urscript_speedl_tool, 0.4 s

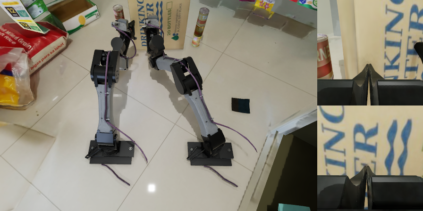R -26 621 831, -7 -46 89, 100 -6 5, 0. L -122 648 827, 27 -43 86, 95 -3 -31, 0. Camera 856, 2 89 45, 100 -2 0

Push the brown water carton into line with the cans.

speedl(in_tool([-0.013, -0.012, 0.013, -0.05, 0.00, -0.04]), a=5) # right
rq_move(255) # right
speedl(in_tool([-0.009, -0.008, 0.022, -0.09, 0.05, -0.07]), a=5) # left
rq_move(255) # left
